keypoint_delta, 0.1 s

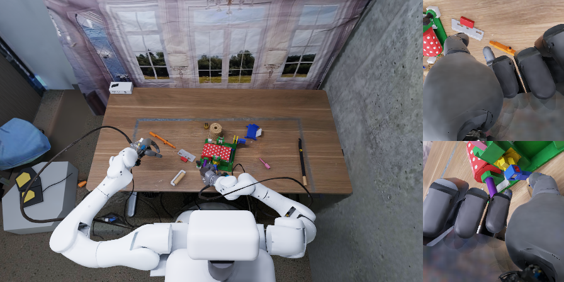R 31 1245 500, 36 55 75, 93 -16 -32, 32, tips -67 -139 234, -63 -179 233, -26 -135 139, -12 -144 129, 5 -151 122. L -254 1154 558, 41 90 -18, -44 36 82, 28, tips -69 149 218, -68 186 218, -32 147 125, -13 153 117, 9 153 118. Camera 1335, 1 88 48, 100 -1 0

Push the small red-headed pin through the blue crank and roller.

R532486504502519486503537463t500500500r500500500 L500500500498502503502498496t500501500m500500500
